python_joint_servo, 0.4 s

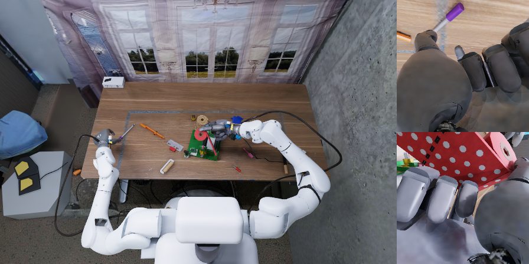R joints -14 -58 -33 -125 90 -62 -8, 465 6 299, -32 90 -30, -53 9 84, 78, tips -78 -117 234, -76 -211 234, -26 -135 139, -12 -144 129, 5 -151 122. L joints 74 44 -15 -111 32 33 -20, 524 506 110, 24 -15 -96, 60 80 2, 36, tips -70 146 219, -71 192 219, -32 147 125, -13 153 117, 9 153 118. Camera -107 31 1335, 48 0 -88, 1 -100 1
right.servo_j([-0.243, -1.007, -0.580, -2.188, 1.564, -1.088, -0.139])
right.gripper.move(0.078)
right.move_thumb(-0.078, -0.117, 0.234)
right.move_index(-0.076, -0.211, 0.234)
right.move_middle(-0.026, -0.135, 0.139)
right.move_ring(-0.012, -0.144, 0.129)
right.move_little(0.005, -0.151, 0.122)
left.servo_j([1.296, 0.763, -0.263, -1.937, 0.557, 0.583, -0.357])
left.gripper.move(0.036)
left.move_thumb(-0.070, 0.146, 0.219)
left.move_index(-0.071, 0.192, 0.219)
left.move_middle(-0.032, 0.147, 0.125)
left.move_ring(-0.013, 0.153, 0.117)
left.move_little(0.009, 0.153, 0.118)

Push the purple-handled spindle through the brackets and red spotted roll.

right.gripper.move(0.035)
left.servo_j([1.141, 0.777, -0.122, -1.689, 0.552, 0.536, -0.304])
left.gripper.move(0.035)
left.move_thumb(-0.071, 0.145, 0.219)
